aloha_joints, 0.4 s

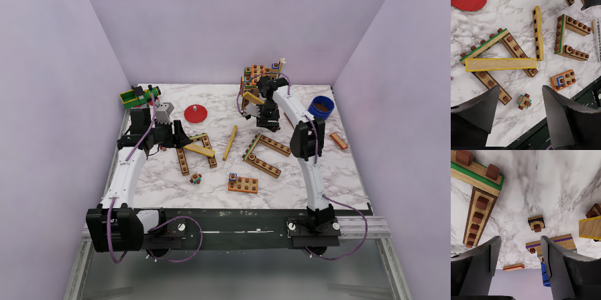R joints 19 142 137 -84 0 -69, 456 -181 76, 0 0 -100, 100 -2 0, 64. L joints 1 67 55 -33 35 -1, 297 216 199, 59 -55 -58, -37 -83 41, 66. Camera -161 69 939, 48 -3 -87, -1 -100 2
[0.013, 1.161, 0.962, -0.584, 0.604, -0.013, 0.76, 0.338, 2.484, 2.399, -1.462, 0.002, -1.210, 0.74]

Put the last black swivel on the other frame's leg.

[0.013, 1.161, 0.962, -0.584, 0.604, -0.013, 0.75, 0.266, 2.554, 2.437, -1.435, -0.001, -1.600, 0.75]
